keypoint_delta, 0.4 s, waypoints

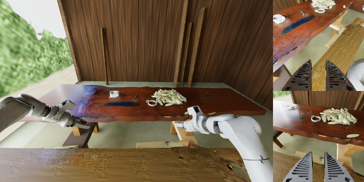R 293 542 561, -20 67 72, 96 0 27, 40. L -331 532 541, 48 77 42, 67 0 -75, 46. Base. Camera 638, 0 46 89, 100 0 0

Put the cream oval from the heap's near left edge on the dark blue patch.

R500500500504501501495500499 L500500500497500503503500496 B519504499
